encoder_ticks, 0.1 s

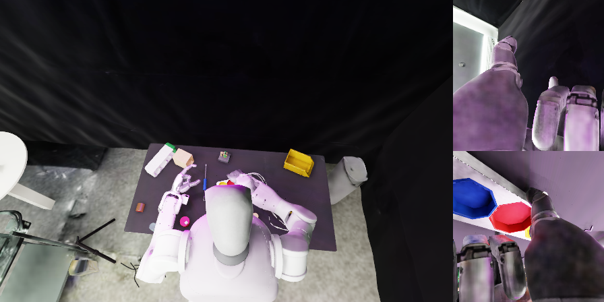R joints 49 -27 21 88 -125 30 -25, 437 -6 16, 0 1 -100, -96 -27 0, 62, tips -51 -61 200, -51 -139 201, -25 -78 97, -4 -80 91, 14 -85 82. L joints -4 -26 87 95 -78 6 29, 416 191 197, 29 -94 15, 96 29 -2, 79, tips -53 59 195, -55 153 195, -22 83 95, -3 85 90, 15 90 78. Camera -93 -1 1357, 50 3 -87, 4 -100 -1
2608,1743,2288,3052,624,2388,1769,62,-51,-61,200,-51,-139,201,-25,-78,97,-4,-80,91,14,-85,82,2006,1747,3042,3123,1160,2111,2373,79,-53,59,195,-55,153,195,-22,83,95,-3,85,90,15,90,78

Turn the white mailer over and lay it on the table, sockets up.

2608,1743,2288,3052,624,2388,1769,50,-51,-61,200,-51,-139,201,-25,-78,97,-4,-80,91,14,-85,82,2006,1747,3042,3123,1160,2111,2373,82,-53,59,195,-55,153,195,-22,83,95,-3,85,90,15,90,78
